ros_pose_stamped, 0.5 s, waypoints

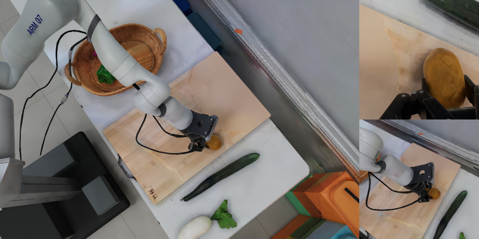R 664 -165 50, 45 -28 -85, -52 -85 0, 50. Camera 531 -313 1102, 4 23 -97, 99 -16 0
pose: {position: {x: 0.6640, y: -0.1654, z: 0.0502}, orientation: {x: 0.925, y: -0.262, z: 0.263, w: 0.075}}
gripper: {position: 0.0498}

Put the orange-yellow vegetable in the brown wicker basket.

pose: {position: {x: 0.6640, y: -0.1649, z: 0.0790}, orientation: {x: 0.925, y: -0.262, z: 0.263, w: 0.075}}
gripper: {position: 0.0083}
